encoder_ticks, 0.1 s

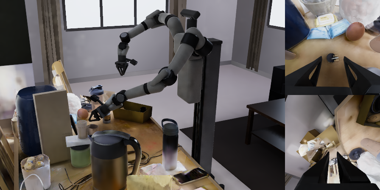R joints -64 92 -74 -104 -28 -40 -52, 306 -384 212, 0 1 -100, 66 75 1, 21. L joints -38 8 -55 -57 38 17 0, 595 -30 65, 63 -45 -64, -63 -78 -7, 63. Camera 913 1703 845, -32 -88 -34, -94 34 0
1322,3090,1211,865,1732,1590,1456,21,1617,2139,1418,1400,2481,2239,2050,63

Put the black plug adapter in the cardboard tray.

1322,3090,1211,865,1732,1590,1456,21,1669,2154,1490,1339,2403,2297,2039,64
